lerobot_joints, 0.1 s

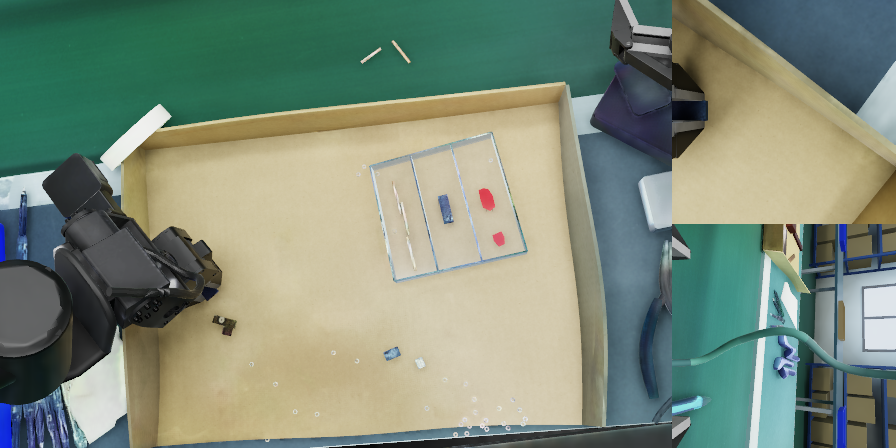R joints 17 -10 3 -106 -8 10 4, 464 -217 122, 95 16 -27, 17 -99 0, 107. L joints -50 71 -100 -119 139 -8 56, 248 278 17, 0 0 -100, 58 -82 0, 15. Camera 152 -16 854, 16 17 -97, -9 -98 -18
{"right_j1.pos": 16.7, "right_j2.pos": -10.1, "right_j3.pos": 2.8, "right_j4.pos": -106.4, "right_j5.pos": -8.3, "right_j6.pos": 10.2, "right_j7.pos": 3.6, "right_grip.pos": 100, "left_j1.pos": -49.8, "left_j2.pos": 71.5, "left_j3.pos": -100.4, "left_j4.pos": -119.2, "left_j5.pos": 139.4, "left_j6.pos": -8.0, "left_j7.pos": 55.6, "left_grip.pos": 14}

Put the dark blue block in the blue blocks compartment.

{"right_j1.pos": 16.7, "right_j2.pos": -10.1, "right_j3.pos": 2.8, "right_j4.pos": -106.4, "right_j5.pos": -8.3, "right_j6.pos": 10.2, "right_j7.pos": 3.6, "right_grip.pos": 100, "left_j1.pos": -49.9, "left_j2.pos": 71.8, "left_j3.pos": -100.4, "left_j4.pos": -119.9, "left_j5.pos": 139.4, "left_j6.pos": -8.1, "left_j7.pos": 55.8, "left_grip.pos": 5}
